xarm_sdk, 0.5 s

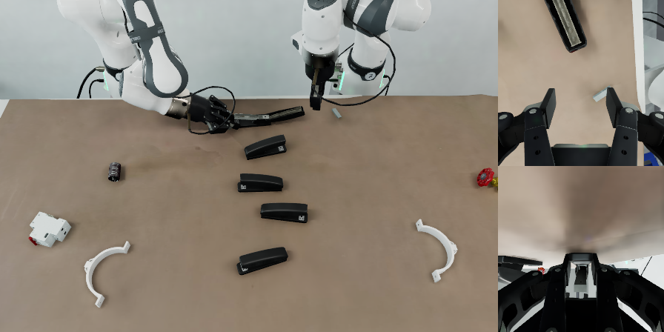R 254 -39 15, -7 84 -54, -100 -8 0, 29. L 247 199 100, -9 14 -99, -95 27 13, 57. Camera 1038 -34 891, -58 3 -81, 3 100 2
right.set_servo_cartesian([253.7, -39.1, 15.1, 179.8, 57.6, -85.5])
right.set_gripper_position(285)
left.set_servo_cartesian([247.4, 199.1, 100.1, 172.5, 6.1, -106.9])
left.set_gripper_position(553)

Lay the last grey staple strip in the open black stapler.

right.set_servo_cartesian([253.8, -39.1, 15.3, 179.8, 57.6, -85.6])
right.set_gripper_position(3)
left.set_servo_cartesian([218.2, 252.8, 82.6, 173.2, -18.3, -146.5])
left.set_gripper_position(444)
